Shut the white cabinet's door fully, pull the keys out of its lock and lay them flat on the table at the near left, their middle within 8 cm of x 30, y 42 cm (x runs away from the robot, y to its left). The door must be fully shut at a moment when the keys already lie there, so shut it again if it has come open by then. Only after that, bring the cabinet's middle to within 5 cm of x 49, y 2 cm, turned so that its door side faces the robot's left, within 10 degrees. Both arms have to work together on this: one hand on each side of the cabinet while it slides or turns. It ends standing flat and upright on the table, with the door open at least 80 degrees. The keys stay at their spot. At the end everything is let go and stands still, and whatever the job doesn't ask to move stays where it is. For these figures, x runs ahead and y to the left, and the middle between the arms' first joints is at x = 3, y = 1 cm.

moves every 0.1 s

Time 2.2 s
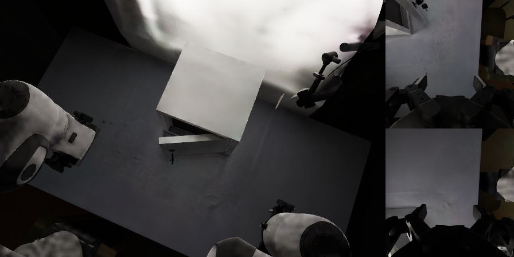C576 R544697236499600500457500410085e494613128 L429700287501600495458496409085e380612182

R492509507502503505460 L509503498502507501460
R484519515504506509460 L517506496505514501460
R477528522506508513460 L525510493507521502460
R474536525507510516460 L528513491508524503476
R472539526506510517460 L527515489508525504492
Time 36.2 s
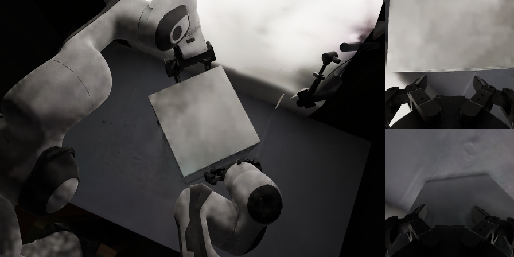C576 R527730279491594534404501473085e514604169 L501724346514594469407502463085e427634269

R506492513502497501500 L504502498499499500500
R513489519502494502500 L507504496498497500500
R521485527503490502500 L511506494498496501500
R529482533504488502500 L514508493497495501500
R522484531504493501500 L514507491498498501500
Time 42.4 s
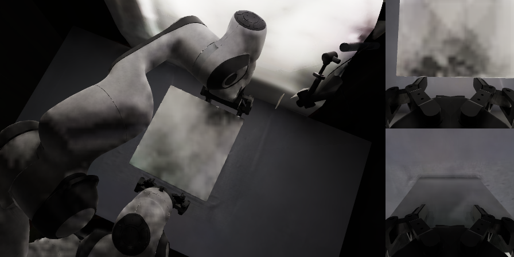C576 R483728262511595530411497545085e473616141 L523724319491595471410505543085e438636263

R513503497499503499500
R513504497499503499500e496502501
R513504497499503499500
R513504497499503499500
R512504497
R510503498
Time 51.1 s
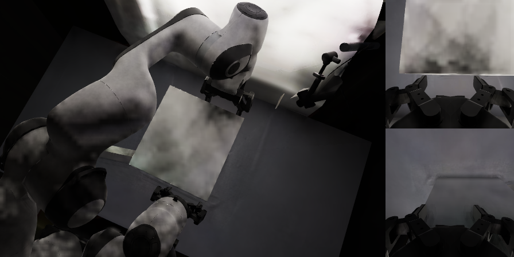C576 R495728256520594528411506546085e458631130 L523722319489593465409505542085e439641265

R500466484504497498500e500537449 L507454515519500499500
R502465485502496498500 L503445516520500497500
R506467486501494498500 L499443515521499495500
R514470483499490498500 L491447514520498495500
R520472481497487498500 L485451511520496495500
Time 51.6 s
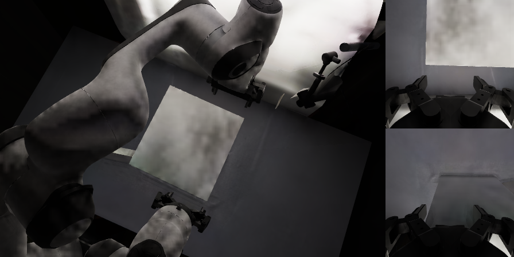C576 R497719252518594530410503544085e458637121 L527705322493598479409503541085e438633260

R520475481497487498500 L482460509518496496500
R521477481496487499500e505512482 L469470507515493498500
R520477481496486499500e503511485 L457479506512491499500
R521477481496486499500 L450487506510489500500
R523476481496486498500 L445491506509488499500
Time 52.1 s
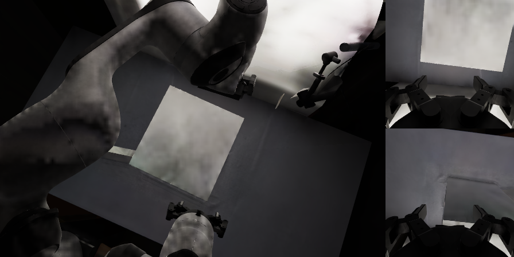C576 R506711247510596527404502529085e460637118 L517692323497600491405500530085e428620250

R524476482496487498500 L443492503508487499500
R524477482495487498500 L443493500507486498500
R518481485496490498500 L456494498505489498500
R517480486496489498500 L456494497505489497500
R518478486496489498500e494504502 L456494497504488497500
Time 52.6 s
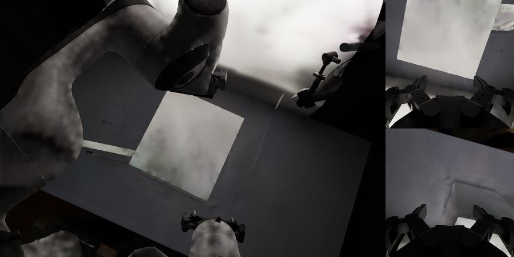C576 R514706242505597524402501517085e461636119 L500689323496600494401497515085e418613241

R519476486496488498500e494502504 L454494498505487497500
R517478488496490498500 L460495499504489497500
R515479489497491498500 L464495498505490496500
R512482489497491498500 L469495498504492496500
R510484490497491498500 L472496498504493496500
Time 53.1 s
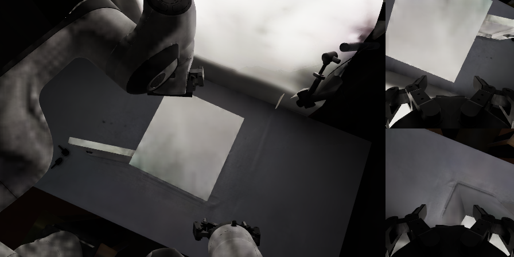C576 R520701239501598521400500508085e460635121 L487687322496600495400496502085e412609235

R509486491497492498500 L475497499504494496500
R508487492497493498500 L479498500504494496500
R507488493496494498500 L483498501504495496500
R506489494496495498500e497498505 L485499501504496496500
R505490495496495499500e497498506 L486499501504496497500
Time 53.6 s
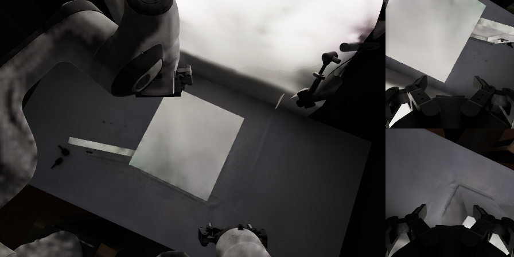C576 R523699238500598520400500503085e460634122 L481687322496600495400496496085e409607231

R506491495497495499500 L486499501504496497500
R506491495497495499500 L486498501504496497500
R504492496497495499500 L489498502504498496500
R502493497497496499500 L491499502504499496500
R501493497497496498500 L494499502504499496500
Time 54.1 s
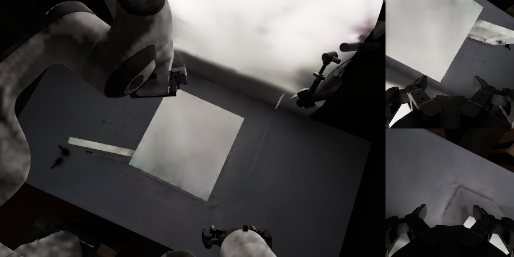C576 R524698237500598519400499502085e459634124 L479686322496600496400496493085e408607229

R500494498497496498500 L495500502504500496500
R500494498497496498500 L496500502504500496500
R500495498497496498500 L496500502504500496500
R500495499498497499500 L496500502503500497500
R499497500 L496499501
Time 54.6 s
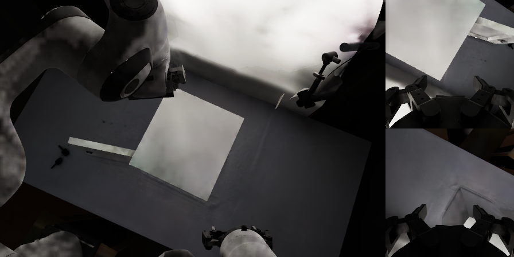C576 R524696236501598517400501499085e459634124 L478686322499600498400498492085e407606228

L498499500
hold
R499501500
L502501501
L502501502
